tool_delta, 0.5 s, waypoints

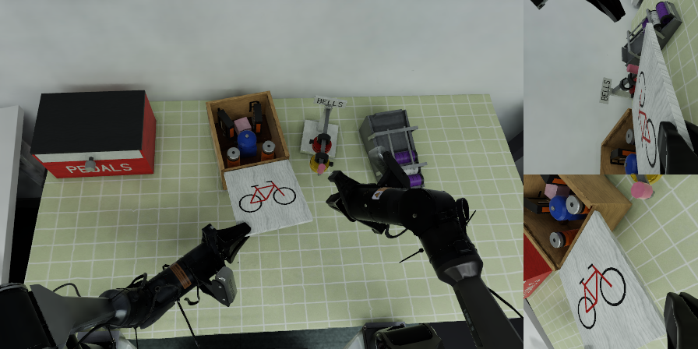R 167 702 269, -41 84 37, 67 55 -50, 0. L -5 740 216, 76 15 63, 8 95 -32, 6. Camera 909, 4 91 42, 100 -4 0

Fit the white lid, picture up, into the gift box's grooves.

R500500500 L492499504500500501497
